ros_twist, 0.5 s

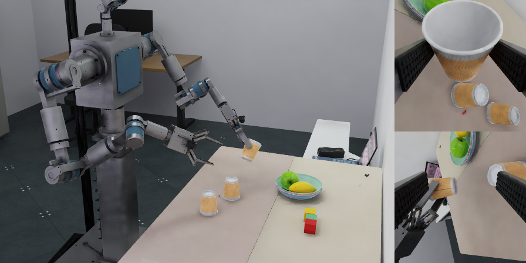R 528 -152 207, 65 59 -47, -27 -40 -88, 76. L 616 39 167, 65 -43 -62, 5 -80 60, 63. Camera 1023 -1745 906, -32 88 -34, 94 34 0

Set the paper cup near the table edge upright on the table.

right_twist: {linear: {x: -0.014, y: 0.032, z: -0.071}, angular: {x: -1.04, y: -0.51, z: 0.71}}
right_gripper: {position: 0.078}
left_twist: {linear: {x: 0.009, y: 0.036, z: -0.161}, angular: {x: 1.13, y: -0.57, z: -0.33}}
left_gripper: {position: 0.062}
